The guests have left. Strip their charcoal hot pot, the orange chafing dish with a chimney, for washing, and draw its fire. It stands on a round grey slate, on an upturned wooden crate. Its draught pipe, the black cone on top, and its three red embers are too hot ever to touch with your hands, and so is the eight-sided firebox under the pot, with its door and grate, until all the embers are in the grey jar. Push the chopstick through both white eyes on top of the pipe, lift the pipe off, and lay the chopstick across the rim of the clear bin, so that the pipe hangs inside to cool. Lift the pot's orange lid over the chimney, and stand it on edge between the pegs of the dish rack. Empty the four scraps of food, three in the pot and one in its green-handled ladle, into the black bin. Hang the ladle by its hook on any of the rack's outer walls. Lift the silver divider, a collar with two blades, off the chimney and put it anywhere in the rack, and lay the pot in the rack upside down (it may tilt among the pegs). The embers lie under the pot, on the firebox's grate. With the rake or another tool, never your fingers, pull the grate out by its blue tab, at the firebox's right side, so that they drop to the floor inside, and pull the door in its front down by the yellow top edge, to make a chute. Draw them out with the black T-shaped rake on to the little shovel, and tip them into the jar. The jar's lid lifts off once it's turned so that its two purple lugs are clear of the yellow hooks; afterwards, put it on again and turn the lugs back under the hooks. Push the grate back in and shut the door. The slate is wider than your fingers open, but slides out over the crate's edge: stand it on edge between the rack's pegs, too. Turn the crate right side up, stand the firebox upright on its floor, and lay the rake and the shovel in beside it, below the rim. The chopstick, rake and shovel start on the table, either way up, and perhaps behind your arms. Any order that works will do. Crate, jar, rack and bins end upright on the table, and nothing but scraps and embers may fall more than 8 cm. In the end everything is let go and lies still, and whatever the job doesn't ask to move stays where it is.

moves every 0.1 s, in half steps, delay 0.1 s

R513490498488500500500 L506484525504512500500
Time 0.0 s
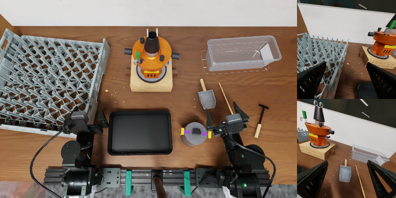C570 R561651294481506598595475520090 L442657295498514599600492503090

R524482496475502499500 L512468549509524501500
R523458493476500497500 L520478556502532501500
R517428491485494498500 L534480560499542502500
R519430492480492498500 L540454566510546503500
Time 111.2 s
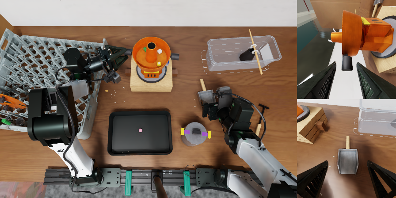C570 R566682312484562577598500520089 L476649348592501539499600498045

L511500521
L513500522506498501500
L512500523506498501500
L507502520
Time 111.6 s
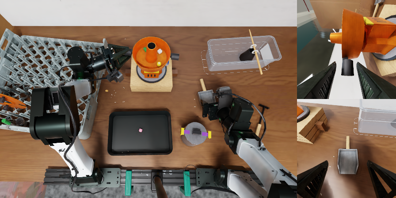C570 R566682312484562577598500520089 L478649349592501539500600498045

L501502517
L498502515
L498502515
L498502515
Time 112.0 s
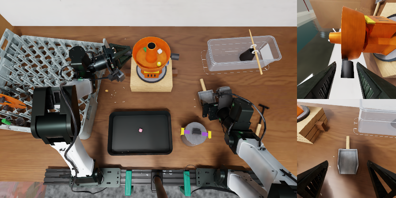C570 R566682312484562577598500520089 L479649350592501540500600498045

L498500515
L498500511
L499498506
hold
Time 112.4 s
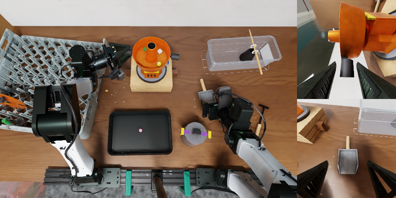C570 R566682312484562577598500520089 L479649351592501540499600500045

hold
hold
hold
L498502499500500500460
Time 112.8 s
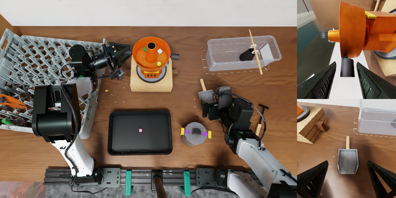C570 R566682312484562577598500520089 L479649351592501540499600501045

L498500499500500500460
L498500499500500500477
L498502499500500500476
L498502499500500500476
L499468497
L499434495504500500490
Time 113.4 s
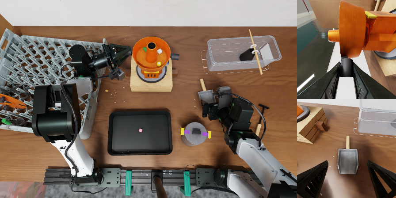C570 R566682312484562577598500520089 L479649351592501540499600500024

L499412467497502498490
L500392442492504498490
L499398416490504497490
L500422395490508494490
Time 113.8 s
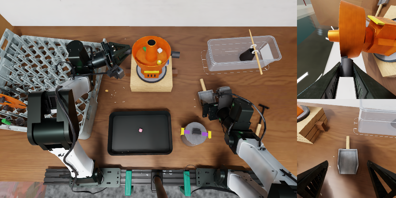C570 R566682312484562577598500520089 L479643349591505541499599490024

L499458390484508492490
L496478421483506494490
L494482424483504494490
L494482417484504492490
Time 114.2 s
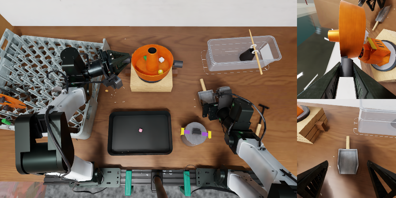C570 R566682312484562577598500520089 L480640336592506538501598481024

L496486402479504492490
L499490397477506491490
L502496396479506492490
L502502396477508491490
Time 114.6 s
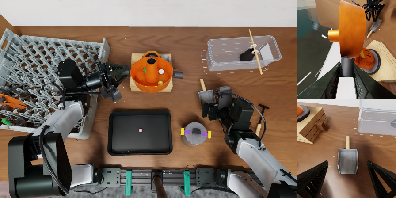C570 R566682312484562577598500520089 L479642323592509538504595469024

L502508399477508491490
L502510399479508492490
L504514400479508492490
L505518403483510490490
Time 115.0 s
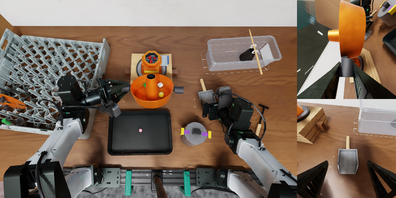C570 R566682312484562577598500520089 L480646309592513537506589454024

L505522403486510492490
L505528403483510490490
L505526405487510490490
L506528408487512490490
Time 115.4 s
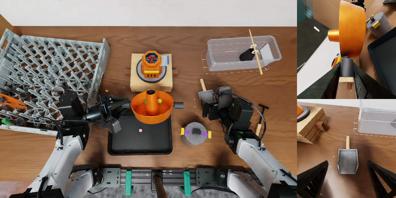C570 R566682312484562577598500520089 L480653296592515535508582443024

L509532407486512489490
L507532411491512488490
L508532414491512488490
L508528421494512487490
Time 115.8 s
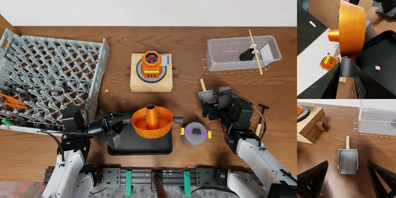C570 R566682312484562577598500520089 L480662283592519533510572432024

L509512438503512488490
L508508456510512487490
L509510466508512486490
L508512467505512484490
